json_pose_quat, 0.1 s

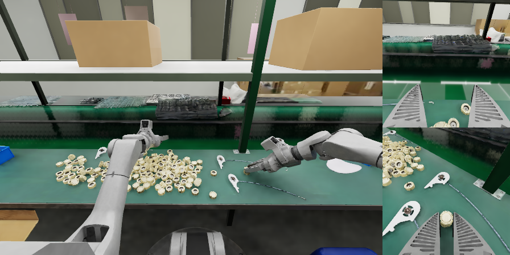R 358 -266 36, 47 48 -74, 71 -70 0, 29. L 516 224 125, 90 -2 -43, -1 -100 2, 119. Base. Camera -242 26 576, 89 0 -46, 0 -100 0
{"right": {"position": [0.358, -0.266, 0.036], "rotation": [0.138, -0.860, -0.361, -0.334], "gripper": 0.029}, "left": {"position": [0.516, 0.224, 0.125], "rotation": [0.013, 0.846, 0.000, 0.533], "gripper": 0.119}, "base": [0.000, 0.000, 0.000]}

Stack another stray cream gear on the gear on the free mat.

{"right": {"position": [0.357, -0.265, 0.033], "rotation": [0.141, -0.860, -0.360, -0.333], "gripper": 0.044}}
